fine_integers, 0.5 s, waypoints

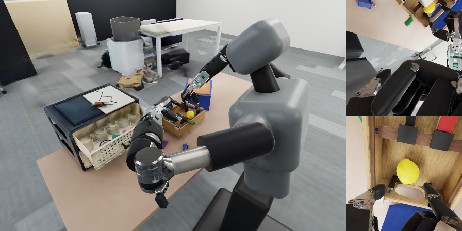R 400 -157 88, -12 -15 -98, 99 9 -14, 58, tips 23 5 163, 10 75 151, -2 34 79, -16 33 80, -26 24 71. L 298 92 241, -25 -78 -57, 66 -57 49, 44, tips -23 13 163, -11 67 149, 2 34 81, 17 33 81, 27 23 72. Camera -56 613 679, 49 -64 -59, -80 -61 0
40024,-15728,8790,20936,23047,-3086,5805,2255,484,16315,982,7480,15125,-193,3398,7939,-1615,3330,7989,-2569,2432,7127,29754,9164,24143,21540,6993,-6909,4361,-2310,1327,16322,-1052,6691,14905,156,3385,8098,1699,3256,8059,2655,2332,7182

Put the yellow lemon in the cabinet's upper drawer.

39931,-15742,3507,20238,23620,-2999,6509,2254,466,16316,980,7426,15126,-193,3398,7939,-1615,3330,7988,-2569,2433,7125,29751,9141,24138,21527,6988,-6904,4974,-2309,1313,16325,-1050,6646,14901,155,3387,8093,1699,3256,8059,2655,2333,7182
